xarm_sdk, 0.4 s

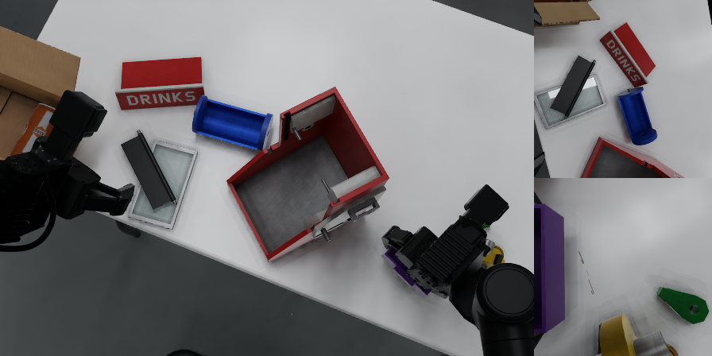R 434 -95 29, 4 4 -100, -34 -94 -5, 92. L 334 374 220, 49 -8 -87, -16 -99 0, 107. Camera 217 66 1075, 23 11 -97, 42 -91 0
right.set_servo_cartesian([434.1, -95.0, 29.4, -176.9, -1.1, -19.8])
right.set_gripper_position(733)
left.set_servo_cartesian([333.6, 374.4, 220.2, 179.8, -30.1, -9.0])
left.set_gripper_position(850)

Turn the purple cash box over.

right.set_servo_cartesian([434.7, -95.1, 29.0, -175.3, 0.2, -37.3])
right.set_gripper_position(645)
left.set_servo_cartesian([333.6, 374.4, 220.3, 179.9, -30.1, -9.0])
